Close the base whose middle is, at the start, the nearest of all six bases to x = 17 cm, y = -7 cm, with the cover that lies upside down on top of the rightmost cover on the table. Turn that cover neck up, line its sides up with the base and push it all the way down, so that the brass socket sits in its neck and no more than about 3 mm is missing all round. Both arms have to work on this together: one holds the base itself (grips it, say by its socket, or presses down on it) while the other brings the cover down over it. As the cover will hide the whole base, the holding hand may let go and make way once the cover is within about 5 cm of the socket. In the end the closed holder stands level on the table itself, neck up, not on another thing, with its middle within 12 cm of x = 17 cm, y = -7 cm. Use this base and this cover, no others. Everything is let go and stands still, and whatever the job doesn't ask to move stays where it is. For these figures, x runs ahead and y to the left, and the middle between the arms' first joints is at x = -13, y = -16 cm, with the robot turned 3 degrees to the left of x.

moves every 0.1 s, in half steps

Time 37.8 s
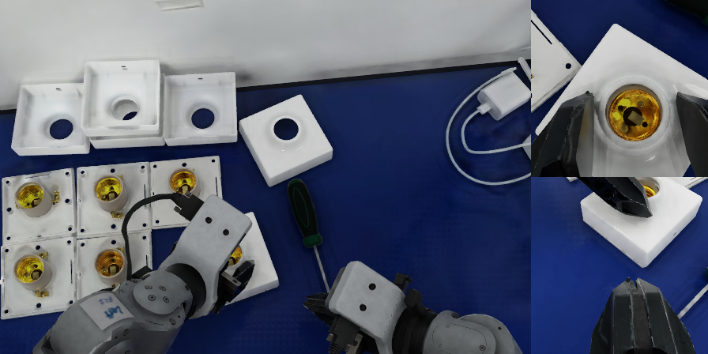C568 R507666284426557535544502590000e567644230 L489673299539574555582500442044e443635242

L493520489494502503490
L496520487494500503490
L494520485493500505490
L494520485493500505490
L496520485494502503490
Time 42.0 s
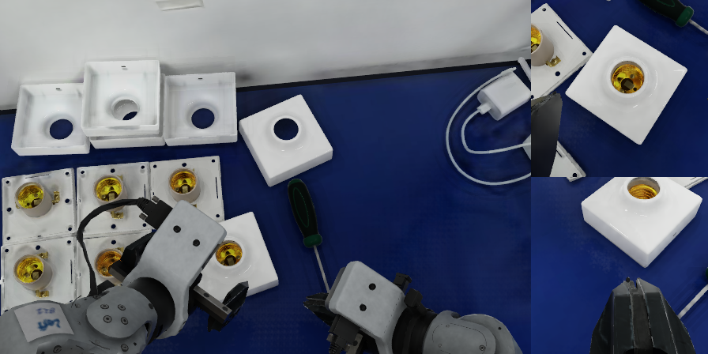C568 R507666284426557535544502590000e567644230 L484658292540573555581500442080e437630240

hold
hold
hold
hold
hold
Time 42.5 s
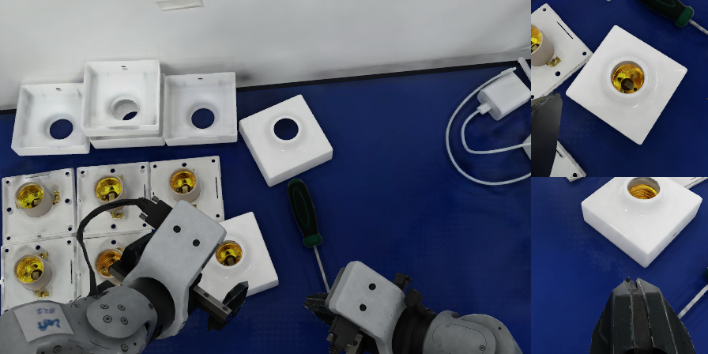C568 R507666284426557535544502590000e567644230 L484658292540573555581500442080e437630240

done
